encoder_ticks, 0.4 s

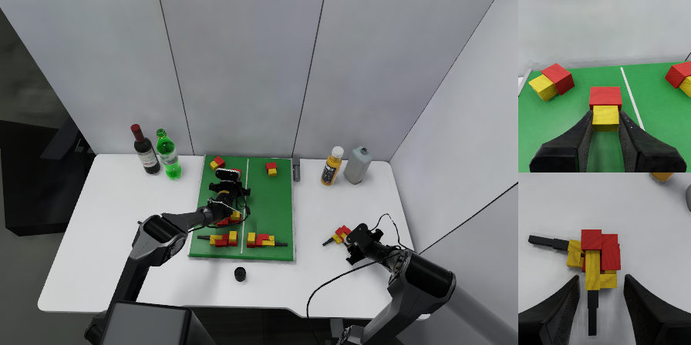R joints -27 106 -36 -84 -29 14, 336 -368 35, 58 24 -77, 65 -72 26, 46. L joints -34 136 -87 -56 -27 41, 545 51 55, 86 -12 -49, -13 -99 0, 28. Camera -88 -39 1027, 57 0 -82, 4 -100 3
1744,3255,1641,1094,1717,2207,46,1667,3597,1059,1410,1744,2510,28

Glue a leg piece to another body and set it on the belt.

1745,3256,1641,1094,1718,2207,0,1667,3597,1059,1410,1744,2510,0
